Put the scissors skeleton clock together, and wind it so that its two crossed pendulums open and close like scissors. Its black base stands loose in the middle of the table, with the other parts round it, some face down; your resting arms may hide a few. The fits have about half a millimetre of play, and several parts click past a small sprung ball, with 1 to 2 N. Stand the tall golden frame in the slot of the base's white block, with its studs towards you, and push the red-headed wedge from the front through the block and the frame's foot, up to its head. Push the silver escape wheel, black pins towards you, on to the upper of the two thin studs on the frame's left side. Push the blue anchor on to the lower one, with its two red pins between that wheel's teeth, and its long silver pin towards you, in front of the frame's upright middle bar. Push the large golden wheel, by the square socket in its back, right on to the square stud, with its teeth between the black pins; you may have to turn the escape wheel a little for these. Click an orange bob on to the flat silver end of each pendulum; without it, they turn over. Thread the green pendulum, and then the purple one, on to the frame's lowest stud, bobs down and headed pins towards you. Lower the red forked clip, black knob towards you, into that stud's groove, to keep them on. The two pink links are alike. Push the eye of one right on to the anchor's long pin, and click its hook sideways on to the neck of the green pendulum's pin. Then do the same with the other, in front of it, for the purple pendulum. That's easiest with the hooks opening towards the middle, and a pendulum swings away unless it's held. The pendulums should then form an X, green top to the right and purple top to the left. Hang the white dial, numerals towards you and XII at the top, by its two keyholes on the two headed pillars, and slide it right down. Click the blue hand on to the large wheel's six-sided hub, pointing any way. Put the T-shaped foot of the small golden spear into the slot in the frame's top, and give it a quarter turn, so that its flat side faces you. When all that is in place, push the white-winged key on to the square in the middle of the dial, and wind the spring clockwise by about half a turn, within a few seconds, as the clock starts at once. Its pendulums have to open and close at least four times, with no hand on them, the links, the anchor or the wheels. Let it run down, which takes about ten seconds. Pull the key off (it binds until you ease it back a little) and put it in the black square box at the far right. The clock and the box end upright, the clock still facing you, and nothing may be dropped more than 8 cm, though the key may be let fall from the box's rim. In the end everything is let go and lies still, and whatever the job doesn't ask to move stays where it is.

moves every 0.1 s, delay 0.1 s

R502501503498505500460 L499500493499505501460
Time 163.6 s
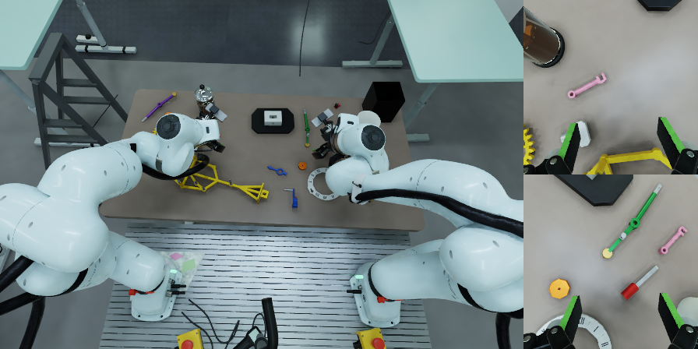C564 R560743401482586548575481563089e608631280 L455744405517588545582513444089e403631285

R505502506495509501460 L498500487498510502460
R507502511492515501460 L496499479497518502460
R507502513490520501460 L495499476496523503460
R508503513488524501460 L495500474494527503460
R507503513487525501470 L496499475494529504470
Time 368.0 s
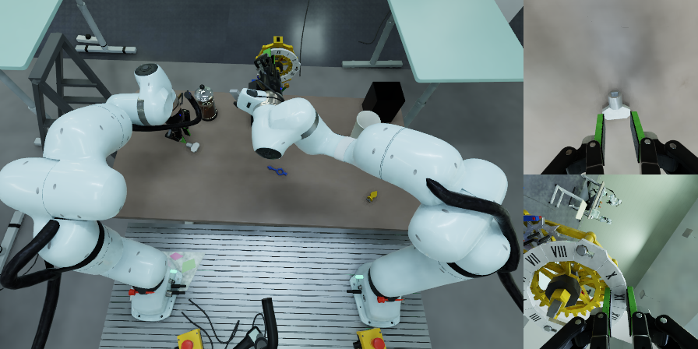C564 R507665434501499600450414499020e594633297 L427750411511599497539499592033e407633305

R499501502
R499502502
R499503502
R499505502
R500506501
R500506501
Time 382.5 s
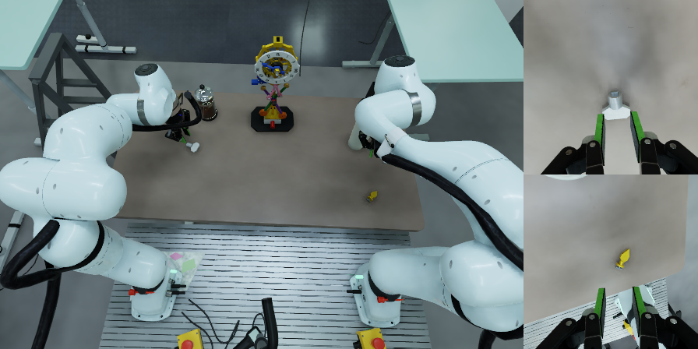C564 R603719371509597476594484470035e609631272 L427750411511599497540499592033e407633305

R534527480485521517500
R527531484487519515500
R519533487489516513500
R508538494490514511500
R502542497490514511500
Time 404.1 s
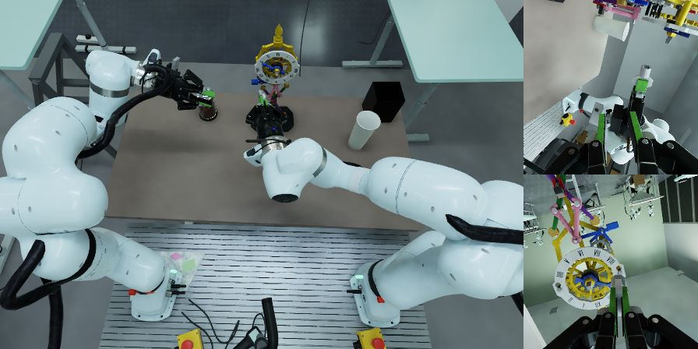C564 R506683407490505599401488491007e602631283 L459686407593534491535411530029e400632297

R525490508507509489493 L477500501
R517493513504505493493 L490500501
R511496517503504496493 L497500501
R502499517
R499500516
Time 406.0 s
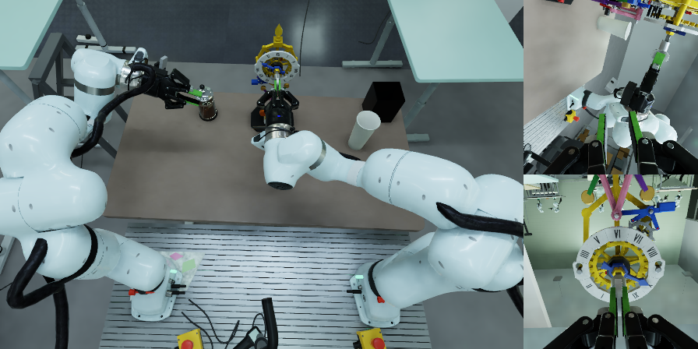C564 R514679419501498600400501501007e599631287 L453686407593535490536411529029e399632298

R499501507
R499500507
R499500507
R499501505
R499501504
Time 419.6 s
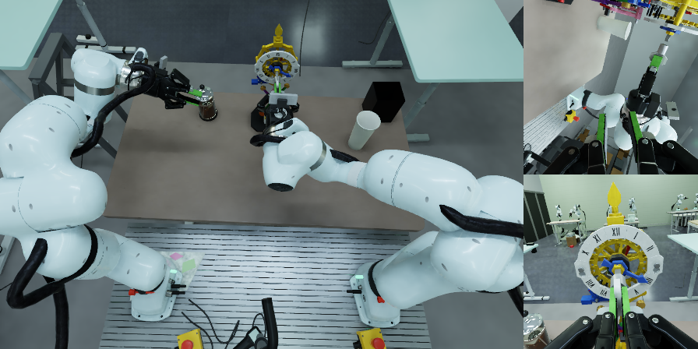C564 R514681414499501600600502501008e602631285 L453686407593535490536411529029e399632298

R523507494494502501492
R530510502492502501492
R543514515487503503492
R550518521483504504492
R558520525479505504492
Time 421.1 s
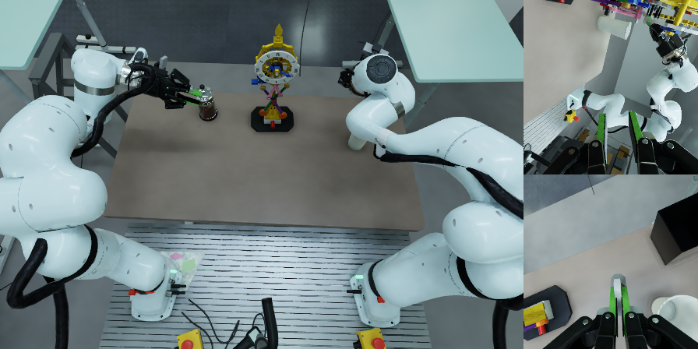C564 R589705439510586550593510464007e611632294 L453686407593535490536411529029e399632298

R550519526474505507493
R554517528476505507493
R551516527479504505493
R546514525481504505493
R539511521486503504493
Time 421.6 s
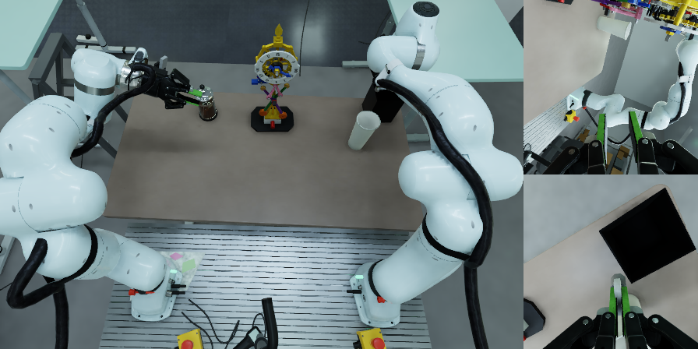C564 R617715450503599512587503451007e603642321 L453686407593535490536411529029e399632298

R535509518488502504493
R522506513493501502493
R513504509495501502493
R504501504
hold
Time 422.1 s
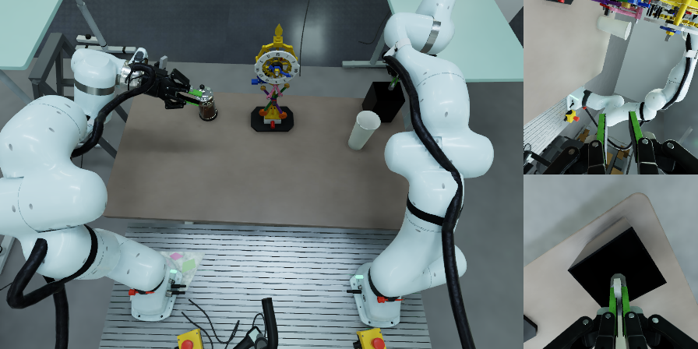C564 R630718456500600500586500448007e605654339 L453686407593535490536411529029e399632298

R498500500
R497501500
R498501500
hold
hold
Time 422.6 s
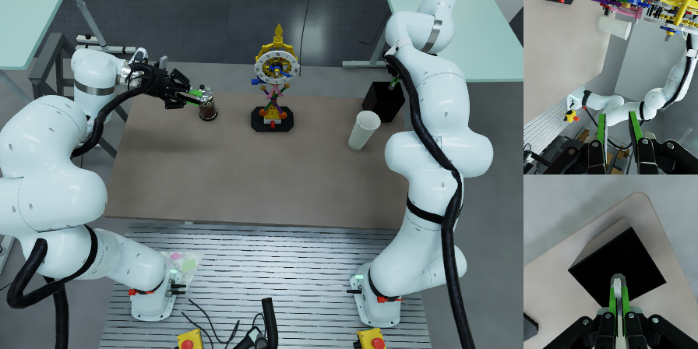C564 R629718456499600500586500449007e606654339 L453686407593535490536411529029e399632298

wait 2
R500523500
R499546499
R500547500
R499529501
R500508500
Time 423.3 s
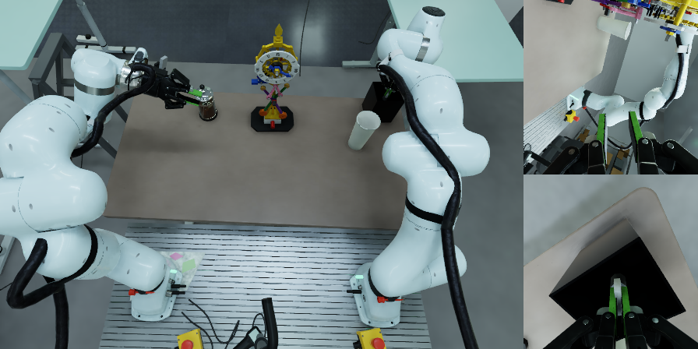C564 R629734456499600499586500448007e605655340 L453686407593535490536411529029e399632298

R500508499
R500507500
R500504501
R500502501500499499515
R500502501500499499515
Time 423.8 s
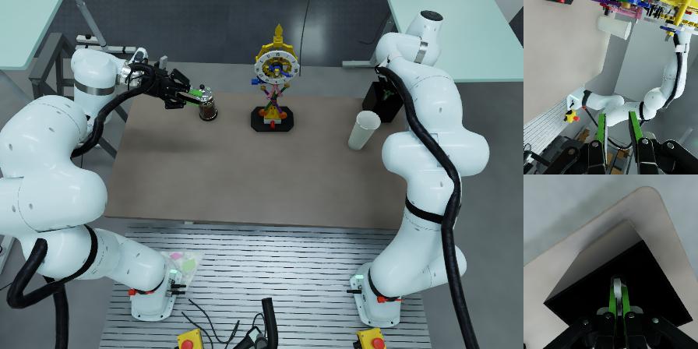C564 R629736455499600499586500449008e604655340 L453686407593535490536411529029e399632298

R501501501500500500514
hold
hold
hold
hold
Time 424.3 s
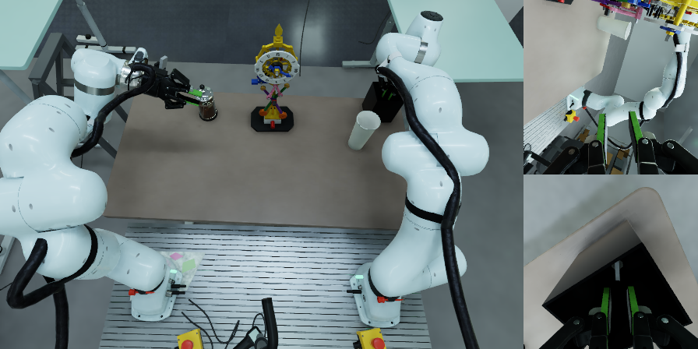C564 R629737456499600499586500449022e605655340 L453686407593535490536411529029e399632298

hold
R501485500
R501471500
R500460499
R500461498
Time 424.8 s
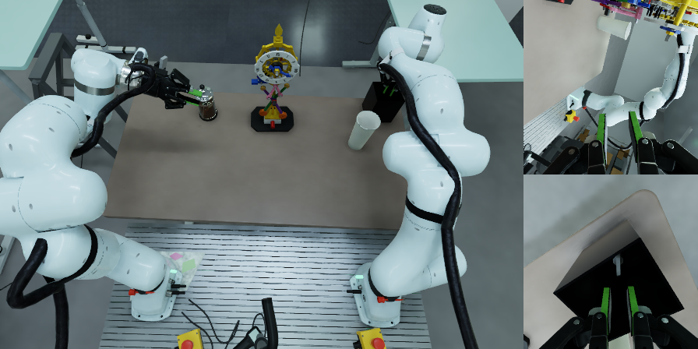C564 R629727456499600499586501449022e605655340 L453686407593535490536411529029e399632298

R500465499
R500464499
R500479499
R500494500
R500505501
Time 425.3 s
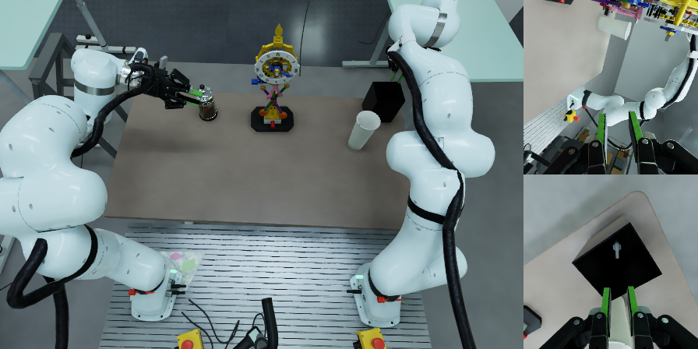C564 R629714455499600499586500449022e607654339 L453686407593535490536411529029e399632298

R501502501
hold
hold
hold
hold
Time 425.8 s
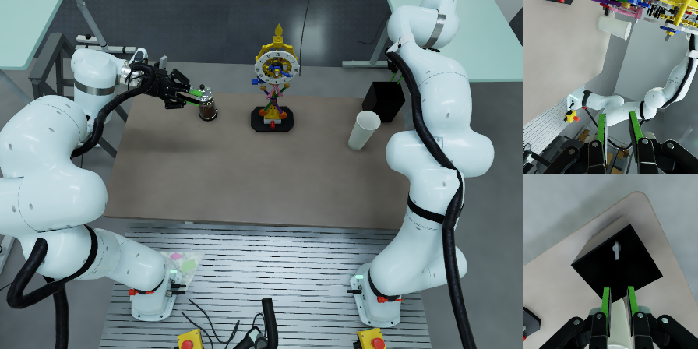C564 R629714455499600499586500449022e607655340 L453686407593535490536411529029e399632298

hold
hold
hold
hold
hold
hold
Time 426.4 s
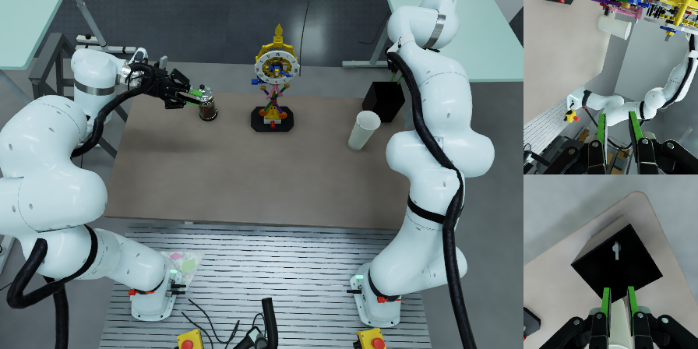C564 R629714455499600499586500449022e607655340 L453686407593535490536411529029e399632298

hold
hold
hold
hold
hold
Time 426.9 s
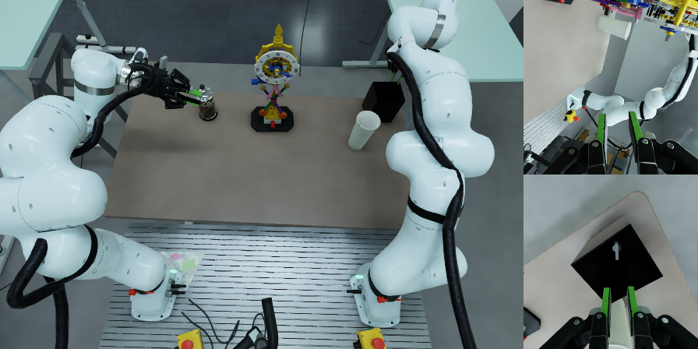C564 R629714455499600499586500449022e607655340 L453686407593535490536411529029e399632298

hold
hold
hold
hold
hold
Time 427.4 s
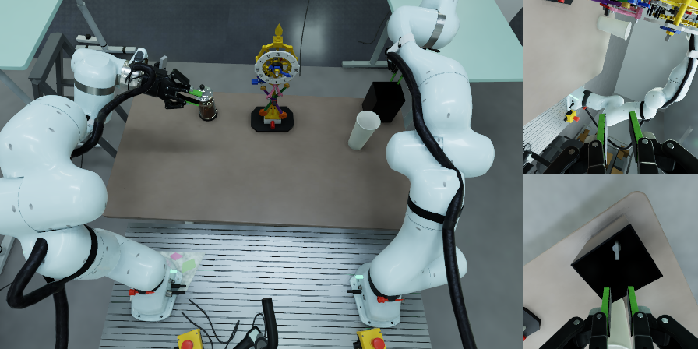C564 R629714455499600499586500449022e607655340 L453686407593535490536411529029e399632298

done
